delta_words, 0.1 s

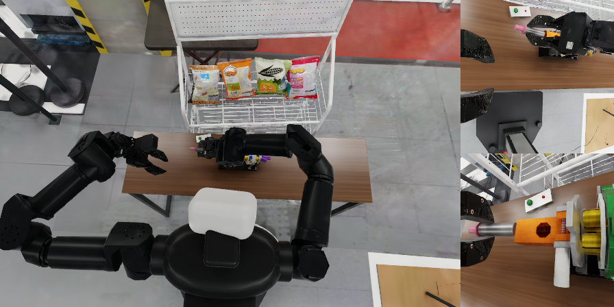R -147 1184 459, -46 84 28, -10 26 -96, 19. L -264 1046 337, 47 88 -3, -4 -1 -100, 38. Camera 1327, -1 94 35, 100 1 0

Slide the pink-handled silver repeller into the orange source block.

R down 3 near 5 ccw 1 close 19 L right 0 open 1
